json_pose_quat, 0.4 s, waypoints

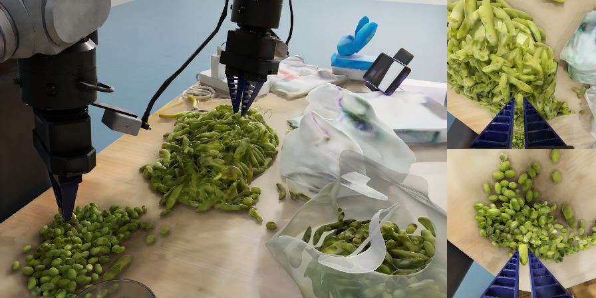R 177 -87 62, -3 -4 -100, 84 -55 0, 15. L 291 277 88, -5 -17 -98, 95 -30 0, 15. Camera 570 -463 428, -34 81 -47, 92 39 0
{"right": {"position": [0.177, -0.087, 0.062], "rotation": [0.011, 0.879, 0.476, -0.021], "gripper": 0.015}, "left": {"position": [0.291, 0.277, 0.088], "rotation": [0.054, 0.802, 0.590, -0.070], "gripper": 0.015}}

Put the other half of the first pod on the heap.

{"right": {"position": [0.194, -0.072, 0.092], "rotation": [-0.006, 0.879, 0.478, 0.004], "gripper": 0.012}, "left": {"position": [0.291, 0.277, 0.090], "rotation": [0.053, 0.803, 0.590, -0.069], "gripper": 0.030}}
